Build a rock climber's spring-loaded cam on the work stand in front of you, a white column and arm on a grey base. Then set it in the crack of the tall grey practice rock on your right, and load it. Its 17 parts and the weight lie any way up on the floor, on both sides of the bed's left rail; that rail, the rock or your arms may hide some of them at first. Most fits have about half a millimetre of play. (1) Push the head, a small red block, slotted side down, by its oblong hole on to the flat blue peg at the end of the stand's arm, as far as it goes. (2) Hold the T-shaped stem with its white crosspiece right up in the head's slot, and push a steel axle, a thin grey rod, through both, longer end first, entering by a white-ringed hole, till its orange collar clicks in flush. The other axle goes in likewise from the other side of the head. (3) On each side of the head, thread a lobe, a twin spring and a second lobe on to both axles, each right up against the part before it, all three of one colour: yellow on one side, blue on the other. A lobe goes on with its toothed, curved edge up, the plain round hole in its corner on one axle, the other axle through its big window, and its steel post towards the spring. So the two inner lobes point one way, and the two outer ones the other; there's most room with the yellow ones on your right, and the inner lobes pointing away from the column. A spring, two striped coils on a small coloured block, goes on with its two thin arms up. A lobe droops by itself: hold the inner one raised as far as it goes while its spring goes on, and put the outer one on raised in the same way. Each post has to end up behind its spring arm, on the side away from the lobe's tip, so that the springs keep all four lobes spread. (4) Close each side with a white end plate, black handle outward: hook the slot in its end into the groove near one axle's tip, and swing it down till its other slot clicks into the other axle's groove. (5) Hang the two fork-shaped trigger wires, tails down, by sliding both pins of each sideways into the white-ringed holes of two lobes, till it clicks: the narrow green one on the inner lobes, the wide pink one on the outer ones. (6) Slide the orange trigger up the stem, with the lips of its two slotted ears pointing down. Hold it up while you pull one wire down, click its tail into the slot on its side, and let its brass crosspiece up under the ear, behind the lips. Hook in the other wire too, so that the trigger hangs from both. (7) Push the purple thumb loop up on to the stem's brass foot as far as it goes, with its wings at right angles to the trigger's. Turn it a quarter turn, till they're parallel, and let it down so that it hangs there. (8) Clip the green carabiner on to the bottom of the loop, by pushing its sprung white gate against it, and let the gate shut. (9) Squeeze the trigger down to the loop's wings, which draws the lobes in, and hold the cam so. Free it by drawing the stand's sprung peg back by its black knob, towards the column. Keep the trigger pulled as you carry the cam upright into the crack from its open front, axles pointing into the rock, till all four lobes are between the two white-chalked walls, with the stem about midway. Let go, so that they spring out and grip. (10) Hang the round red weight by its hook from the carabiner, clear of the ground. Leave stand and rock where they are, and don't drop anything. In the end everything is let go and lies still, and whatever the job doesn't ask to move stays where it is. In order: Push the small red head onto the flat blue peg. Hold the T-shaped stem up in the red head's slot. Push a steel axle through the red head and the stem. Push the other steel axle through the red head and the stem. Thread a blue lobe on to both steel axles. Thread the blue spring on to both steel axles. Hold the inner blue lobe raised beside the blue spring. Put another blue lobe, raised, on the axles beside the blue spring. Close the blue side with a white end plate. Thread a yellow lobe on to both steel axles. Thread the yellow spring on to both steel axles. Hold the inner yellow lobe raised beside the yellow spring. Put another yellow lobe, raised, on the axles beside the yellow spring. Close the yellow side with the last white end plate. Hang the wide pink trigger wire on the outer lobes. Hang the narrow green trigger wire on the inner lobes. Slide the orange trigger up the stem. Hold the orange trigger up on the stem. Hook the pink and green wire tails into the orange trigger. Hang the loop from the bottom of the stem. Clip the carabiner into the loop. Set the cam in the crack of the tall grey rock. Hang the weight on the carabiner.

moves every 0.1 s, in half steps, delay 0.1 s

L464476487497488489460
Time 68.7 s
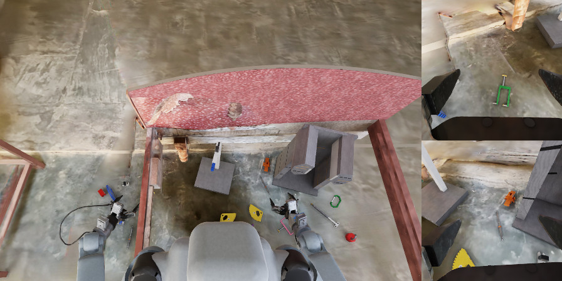C566 R592831316476554581596499529102e619742181 L396835311530557577592504461101e403751180

L427452476494478481460
L405444482490472481460
L411448492486472479474
L425454516484476482486
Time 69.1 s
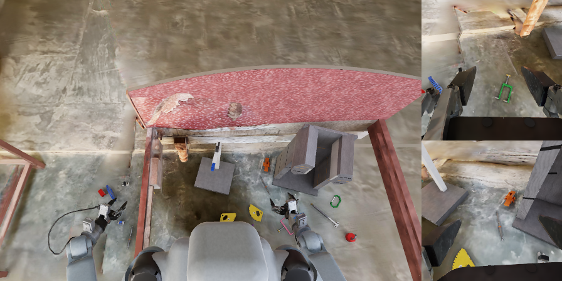C566 R592831316476554581596499529102e619742181 L384826308526557578596489476058e402748179

L433464532482476488494
L457474529486484492500
L462484536486486492500
L454496543480482491500
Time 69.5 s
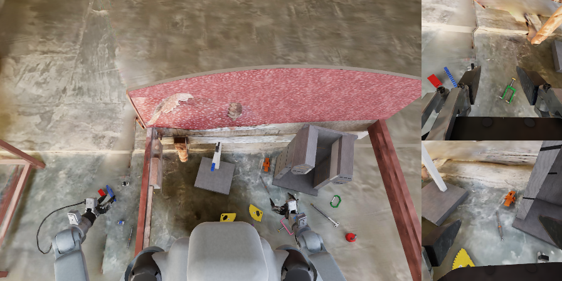C566 R592831316476554581596499529102e619742181 L372820313520565574597478493049e397746183

L462496541485486494500e451476544
L461512534486486497500e452468542
L451536523480484498500
L454532523483486498500
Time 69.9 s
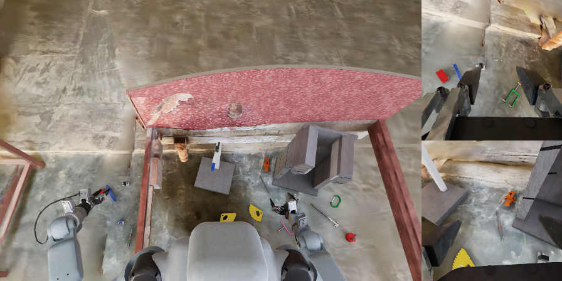C566 R592831316476554581596499529102e619742181 L364821321515572568596474507049e388743192

L455536516488486498500e465476543
L451550507488486500500e465468540
L447560496486488504500
L453564490491488504500
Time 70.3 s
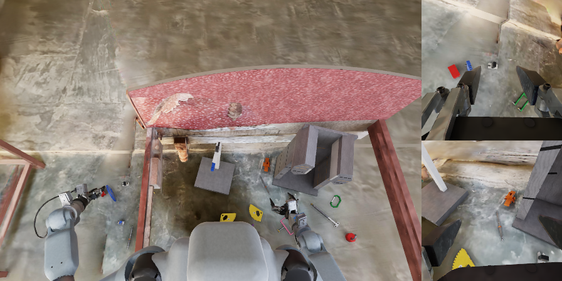C566 R592831316476554581596499529102e619742181 L354828324509578562595475518049e382740201

L457562490496490507500e484488525
L459566487496490507500e484486525
L474546486495494504500
L480548487499496506500
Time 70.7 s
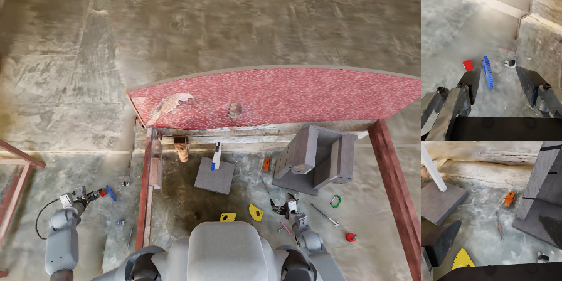C566 R592831316476554581596499529102e619742181 L346840323501580560595480526049e379739206

L474556493503496511500e501514514
L473574483501494510500e506524515
L484552484499496506500
L486548492502498508500
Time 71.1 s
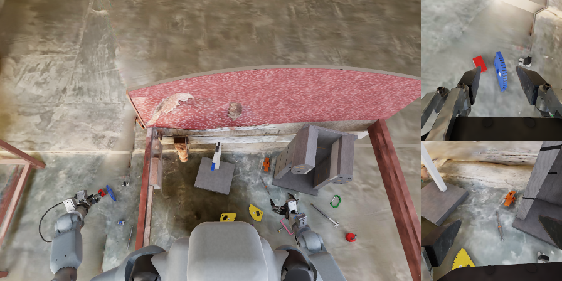C566 R592831316476554581596499529102e619742181 L341851321494579561595485528049e380743209

L484560500507498513500
L486574492506496515500
L493554492504498509500
L496538500504500509500
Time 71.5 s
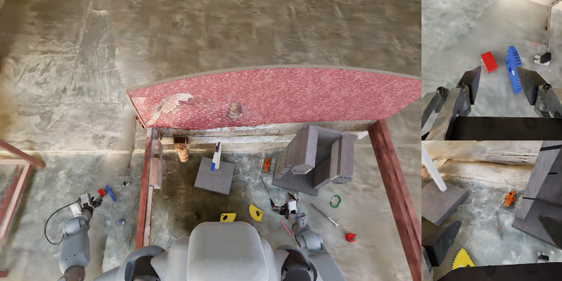C566 R592831316476554581596499529102e619742181 L339862320487576564595492529049e384751210

L494536503504500509500
L499540502505498507500
L498532499503498506500
L500524500502500505500
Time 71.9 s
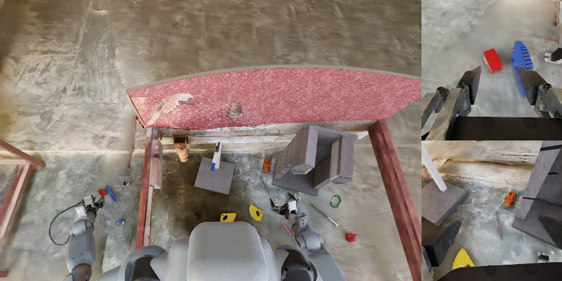C566 R592831316476554581596499529102e619742181 L338868321482573566596497529049e386756212

L499518502502500505500
L497518501
L500518500503500504500
L499516502
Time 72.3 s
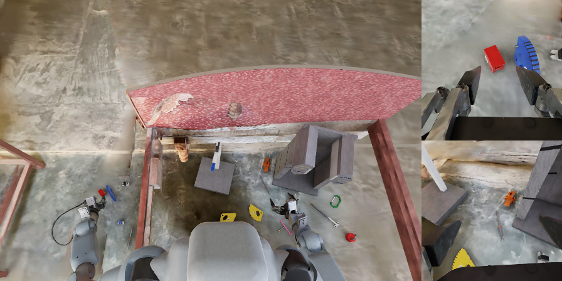C566 R592831316476554581596499529102e619742181 L337872321479571567596500529049e388759214

L501518498501500503500
L500512500
L500506500
hold
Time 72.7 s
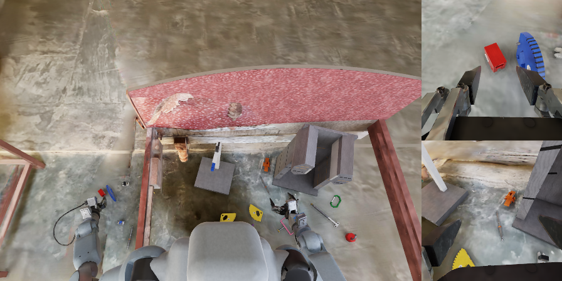C566 R592831316476554581596499529102e619742181 L337874321478570568596502529049e390761215

hold
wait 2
L502494501492490498500
L503488504482478495500
L508474515480476491500
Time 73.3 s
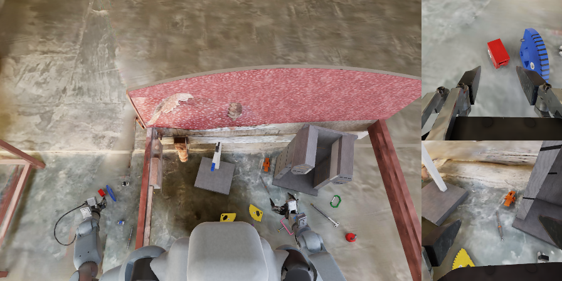C566 R592831316476554581596499529102e619742181 L337875320475574563594502535049e389761215

L509470521482478490500
L506470519482478490500
L507474517481476489500
L504478518489486494500
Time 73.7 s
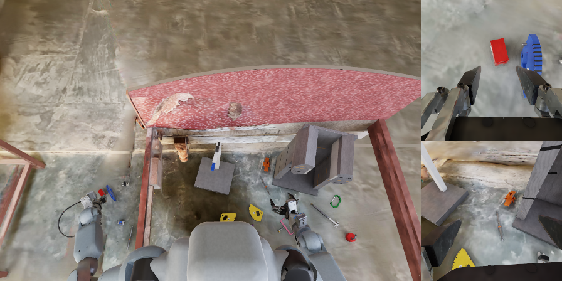C566 R592831316476554581596499529102e619742181 L338872321471583547587503548049e389761216

L505486516
hold
hold
hold
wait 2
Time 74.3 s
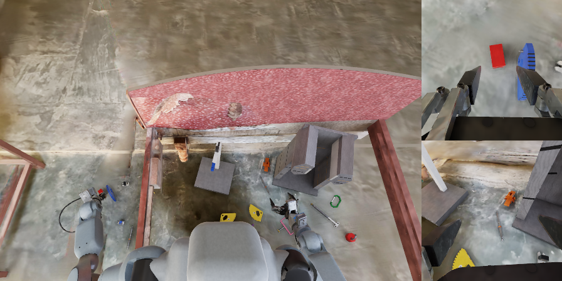C566 R592831316476554581596499529102e619742181 L338869323470586542584503553049e389762219

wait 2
L493522510
L488538518
L488544518
L490528510
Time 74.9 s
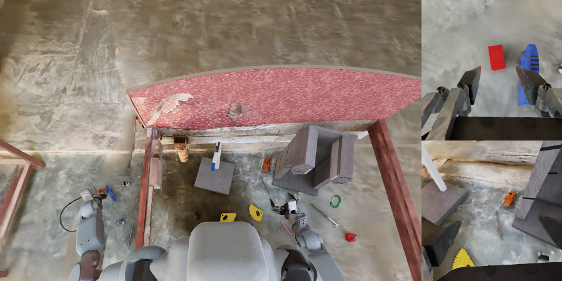C566 R592831316476554581596499529102e619742181 L337873325471586542585503553049e389764222

L491522509e493496526
L490520510e490494527
L489518508
L492516507
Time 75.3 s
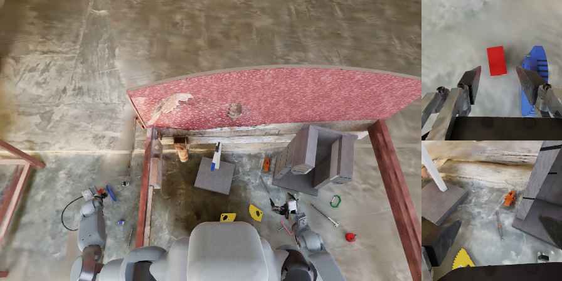C566 R592831316476554581596499529102e619742181 L336878327471586542584502554049e389764228

L492512507
L496512507
L494512506
L494512506
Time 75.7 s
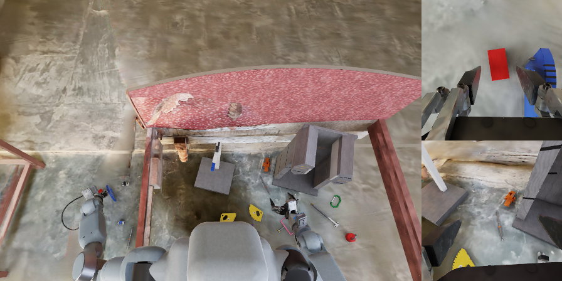C566 R592831316476554581596499529102e619742181 L335881329471586542584503554049e390765231

L495510504e494496515
L496504503e493492510
L496500500
L495498502
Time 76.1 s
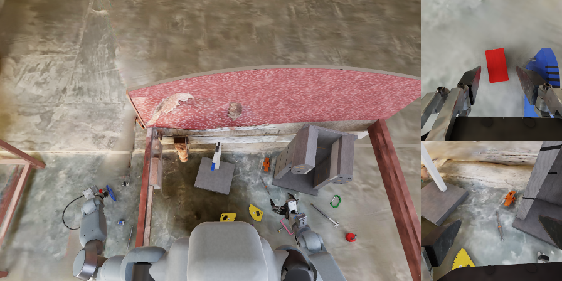C566 R592831316476554581596499529102e619742181 L335882329471586542584502554049e390765233

L495498502
L495498502
L496498500
L497498501
L496498503
L496498503
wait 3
L497498501503500499460
L498498499503500499460
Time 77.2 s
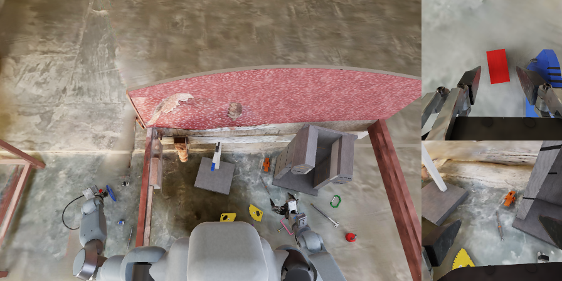C566 R592831316476554581596499529102e619742181 L334882329471586542584502554044e390765233

L497500496500500500462
L498500499500500500477
L498500499500500500477
L498500499500500500477
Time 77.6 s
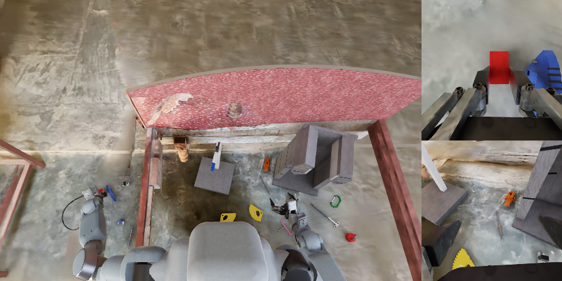C566 R592831316476554581596499529102e619742181 L334882329471586543584502554024e390765233

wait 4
R472486496507494504500 L501490498
R447472494512490507500 L502480496
R431468490513488509500 L504472497
R456480492508492507500 L504480502
R456480492511492506500 L504482500
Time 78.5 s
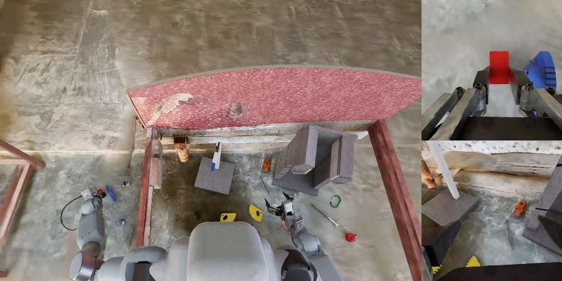C566 R583826315469546583594500535102e618742180 L334879329471586543584502554024e388763230

R443472492514490508500 L505478498
R430468487515488510500 L503472499e482474488
R456480492508492507500 L504480502e482476495
R458480493508492507500 L506480501
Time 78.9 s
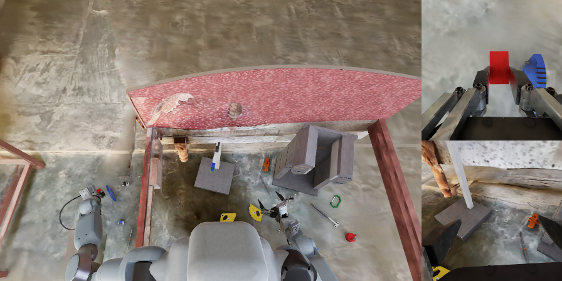C566 R573820314461537585591501541102e617743178 L334875328471586543584502554024e386760228

R445472493512488507500 L513476498
R430466491516486509500 L512468500
R457478495510492507500 L507476504
R457478495510492507500 L518468505497502501490
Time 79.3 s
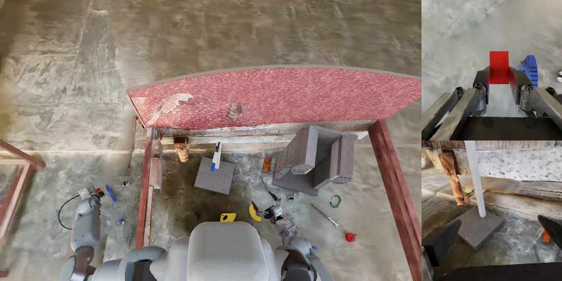C566 R563815313454528584588502548102e616744178 L335870328471586543584502554024e383756225

R444470494514490508500 L525454504e476458489
R430466491516488509500 L528440515500504500490e470448488
R457480495508492507500 L520464509500506500490
R459478496508492507500 L531466506500506500490
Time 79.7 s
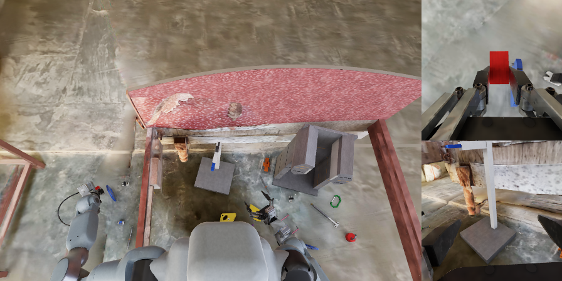C566 R552810311447518583584502554102e614747178 L338861329470586542585503553024e379749223

R448470495512490507500 L536450506
R434466491516488509500 L541430518499506502490
R455476494511492506500 L531450514e477446505
R455478494510492507500 L532452513e475440509
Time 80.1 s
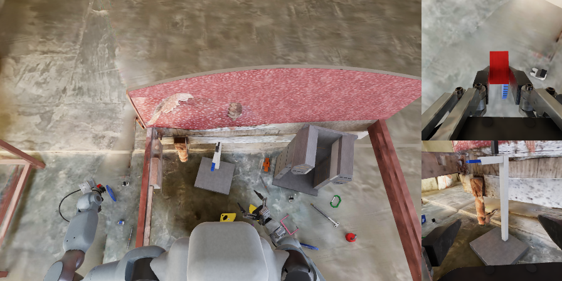C566 R543805310441509580580501560102e612750179 L344852330471586542586504551024e377743221

R445472493512490507500 L534448505497504501490
R436468492514488508500 L544436510497506501490
R456476497510492507500 L531452510
R482490499504496505500e480516496 L533454511500506500490e483442514
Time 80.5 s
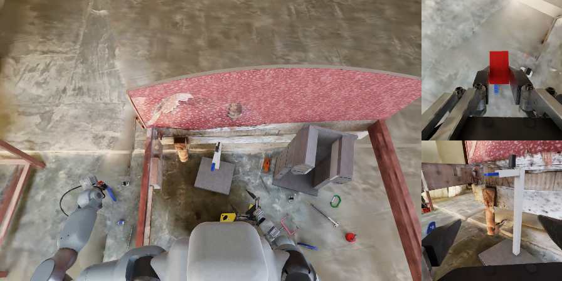C566 R533799309435500576576499565102e610754180 L349841332471586541587506549024e373732222

R496500500e480508491 L536448506498506499490e482430513
R504502502 L539432512499508502490
L532454508
L536456506500504500490
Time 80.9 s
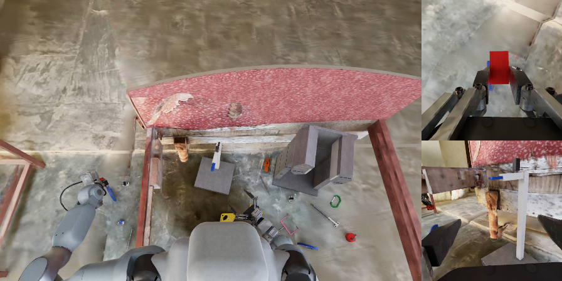C566 R531799309434498575575499566102e607755180 L355831334472586542588507546024e370722223

L538448505e500488488
L545434513500506500490e499486490
Re484504491 L531452510500506500490
Re482504490 L532454508500504500490
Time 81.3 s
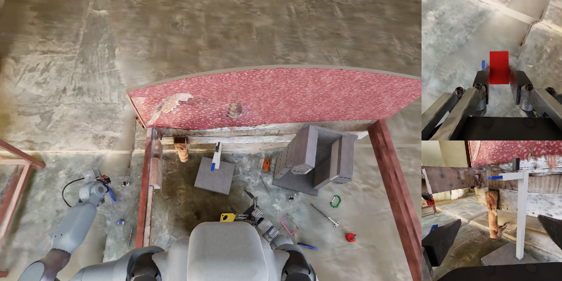C566 R531799309434498575575499566102e607756179 L361821335472587542590508544024e370721221

L538448502498504499490e500494491
L548432512501508498490e499488493
L532452508
L533454507
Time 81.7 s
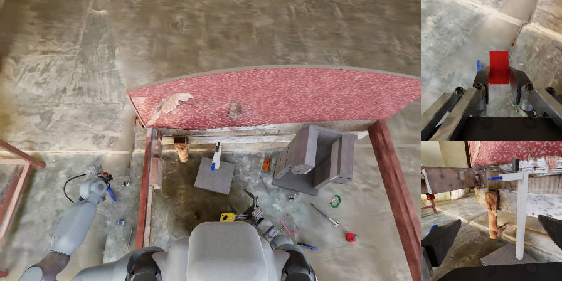C566 R531799309434498575575499566102e605756178 L368811336474587542591508541024e371720219

L540448501500504500490
Re484504491 L548434508502508501490e499488497
Re482504490 L535452507503506499490e497480501
L534454505500506500490
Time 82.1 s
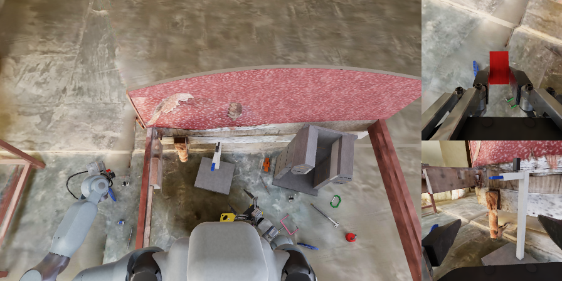C566 R531799309434498575575499566102e604757178 L375801336475587542592508539024e371720218

L541450500500506500490
L551436507503510499490
L536454506503506499490
L533456502502506501490
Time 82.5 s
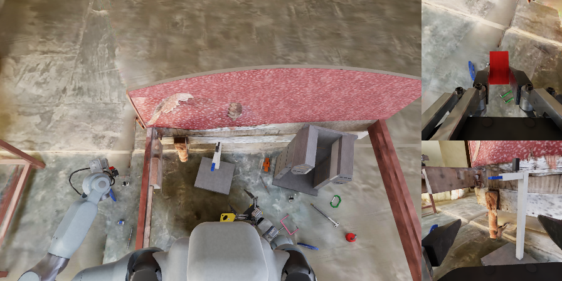C566 R531799309434498575575499566102e603757177 L381793336477587543593507536024e370718218

Re486504492 L545452497500508500490
Re484504491 L555440500503510499490
L537460499502506501490
L538462498502506501490
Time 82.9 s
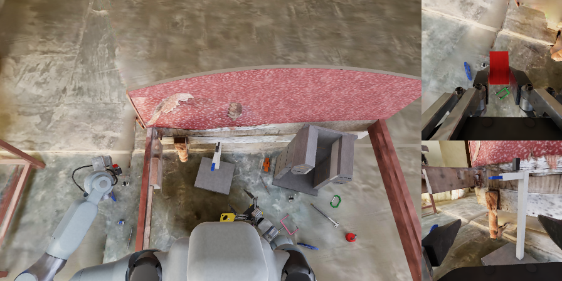C566 R531799309434498575575499566102e601757176 L389783336479587545595506532024e370714219

L550456495503508499490
L560446499505510498490
L542462498503508499490
L543464496503508499490
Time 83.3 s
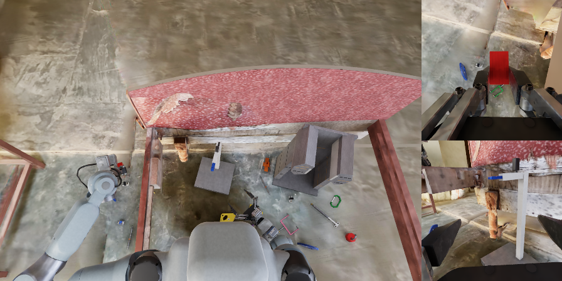C566 R531799309434498575575499566102e601757176 L398774335482586547596505528024e370712220

Re485504494 L551462494503508499490
Re483504493 L565454494503510499490
L544464499504506500490
L546466500504506500490
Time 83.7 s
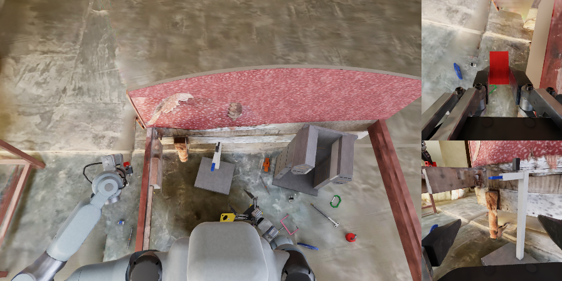C566 R531799309434498575575499566102e599758176 L407768334485586548597504524024e369711222

L556466494503506499490
L569458494504510500490
L547470498504508500490
L549474497504508500490
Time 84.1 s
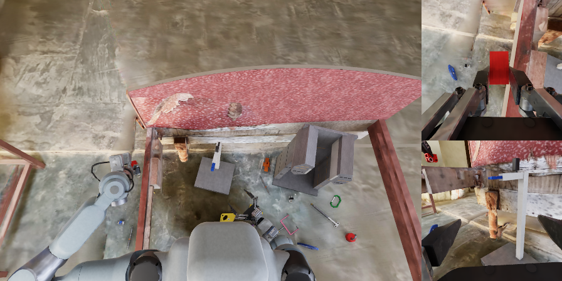C566 R531799309434498575575499566102e599758175 L418761333487585551598503519024e369710227

Re487504495 L560474494503506499490
Re485504494 L574470494504510500490
L549478497504508500490
L550484495503506499490
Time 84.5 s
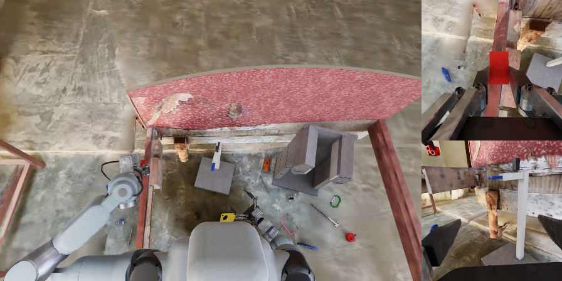C566 R531799309434498575575499566102e597758175 L429757332490584553599502515024e368709235

L562484495502506501490
L577482496502510501490
L552486496502508501490
L549494497502508501490
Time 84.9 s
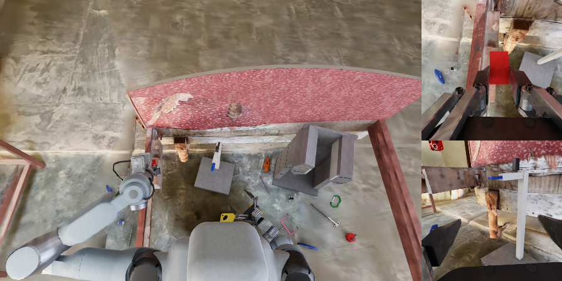C566 R531799309434498575575499566102e597758175 L441754331493584554599502511024e369705246

L564500496502508501490
Re487504495 L578502495500512500490
Re485504494 L551502494500508500490
L548510496500506500490
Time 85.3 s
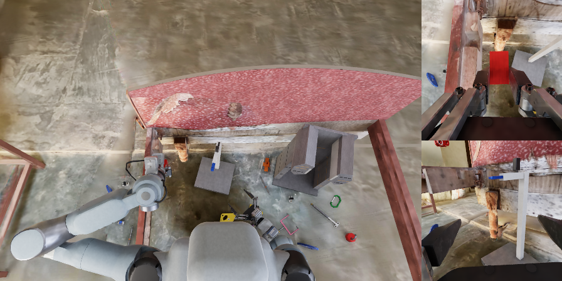C566 R531799309434498575575499566102e596759174 L453754331496583555600502505024e372701258

L560518494499508502490
L573524492499512502490e532454572
L547516494499508502490e523456542
L540522494498508504490
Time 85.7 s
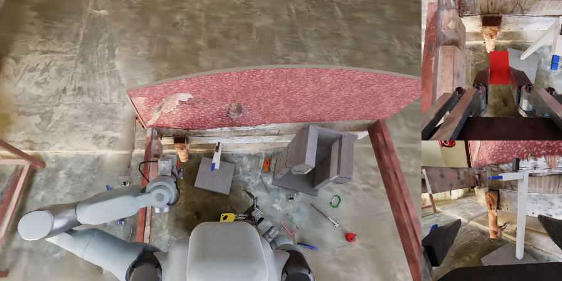C566 R531799309434498575575499566102e595759174 L465757330499583555600502500024e376696270

L552530496499510502490
L565540494497512501490
Re487504495 L542530493497508501490e532468542
Re485504494 L540534494497506501490e534464539
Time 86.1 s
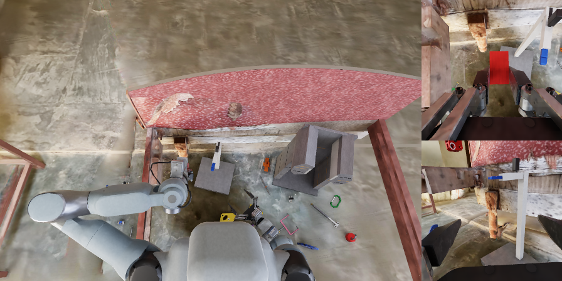C566 R531799309434498575575499566102e595759174 L475762330502584555600502493024e383692281

L544538499499508502490
L556550494496512503490
L535536494497506501490
L535538494497506501490e537484536
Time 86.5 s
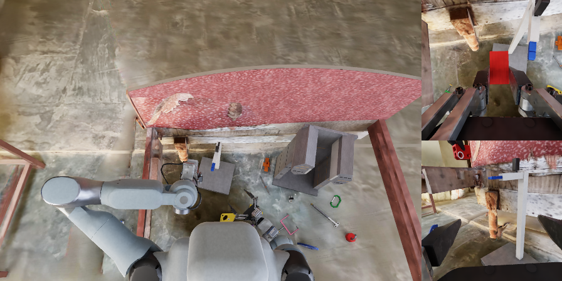C566 R531799309434498575575499566102e593759173 L484769329504584554599503488024e391688291

L543546496497508501490e547484544
L546552495496510503490
L531540494497508501490
L526534494497506501490
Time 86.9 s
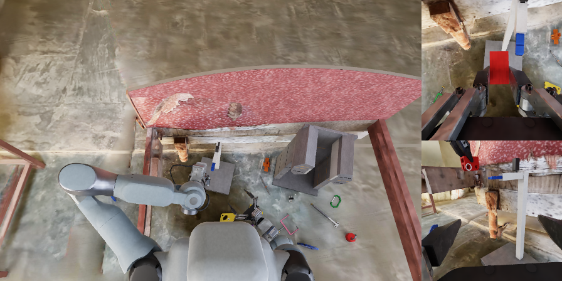C566 R531799309434498575575499566102e593759173 L492778329507585552598503482024e400687299

L525532496497504501490e532496524
L524530497497506501490e531492522
L516522500
L512518500
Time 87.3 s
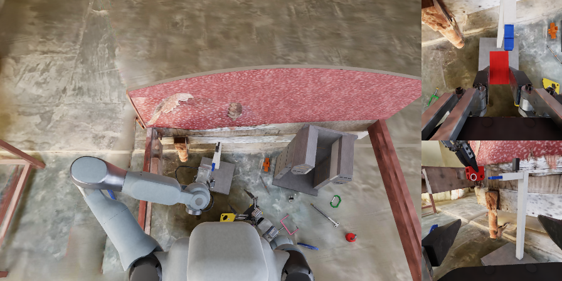C566 R531799309434498575575499566102e593759173 L497784328508586551598503479024e405687304

L513516498498502499490
L511514497
L510512499500504500490
L511512497e516494509
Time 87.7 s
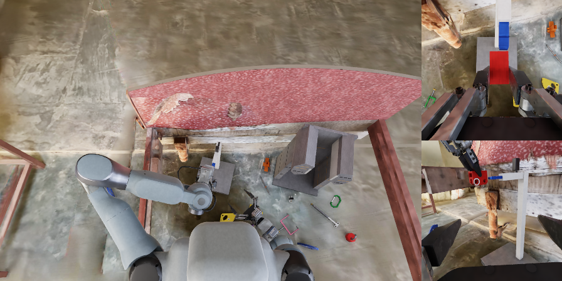C566 R531799309434498575575499566102e593759173 L500786328509586550597503477024e408688306

Re490502497 L509512496e516492509
Re490502497 L505508498
L503504499
hold
